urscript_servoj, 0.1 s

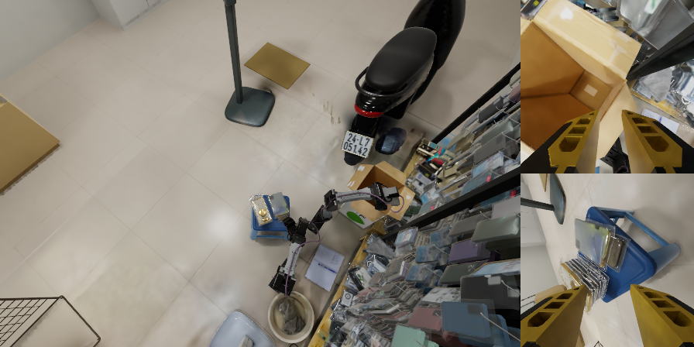R joints 105 68 51 -41 -30 44, -154 27 174, -60 32 -73, 70 -22 -68, 56. L joints 41 82 99 -78 5 8, 249 429 305, 41 25 -88, 52 -85 1, 28. Camera -58 -395 1801, -25 34 -91, 80 60 0
servoj([1.8264, 1.1903, 0.8893, -0.7077, -0.5300, 0.7601]) # right
rq_move(104) # right
servoj([0.7169, 1.4394, 1.7259, -1.3586, 0.0847, 0.1411]) # left
rq_move(180) # left

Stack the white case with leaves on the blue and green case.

servoj([1.7621, 1.0060, 0.7950, -0.7292, -0.4047, 0.8245]) # right
rq_move(61) # right
rq_move(179) # left
